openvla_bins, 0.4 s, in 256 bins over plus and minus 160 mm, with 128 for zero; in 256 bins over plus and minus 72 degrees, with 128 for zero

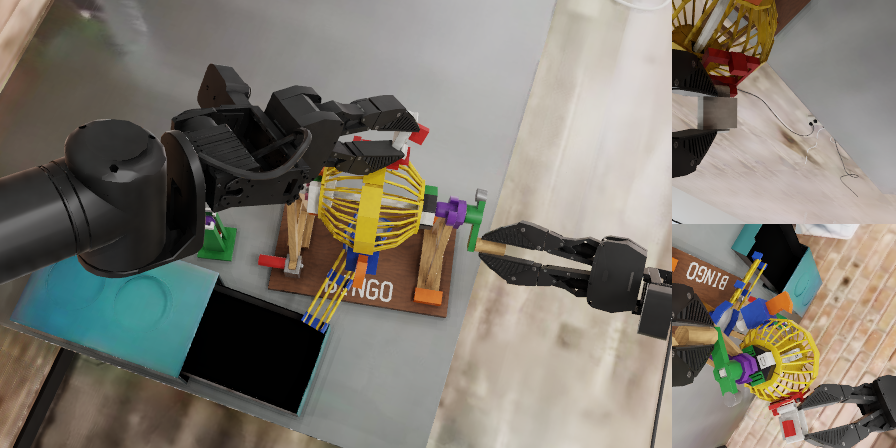R 194 28 876, -90 -20 38, 14 -97 -19, 17. L 69 -98 790, 74 -8 67, 42 -73 -55, 32. Camera 1013, 0 -33 -94

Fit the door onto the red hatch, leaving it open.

128 128 128 128 128 128 27 129 128 128 128 126 131 0
